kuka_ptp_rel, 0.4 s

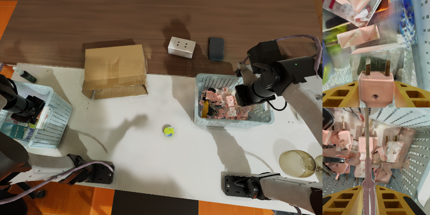R joints 15 89 76 -69 5 0, 292 -246 151, 15 -3 -99, 25 -97 7, 11. L joints 45 93 58 -46 -4 -25, 209 539 59, 6 18 -98, 94 -34 -1, 32. Camera 53 0 719, 31 6 -95, 8 -100 -4

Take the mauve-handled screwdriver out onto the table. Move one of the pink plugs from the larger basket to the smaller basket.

R: PTP_REL {A1 2.83, A2 1.37, A3 11.81, A4 -11.93, A5 0.22, A6 2.55}
R: GRIP(0.0)
L: GRIP(0.0)
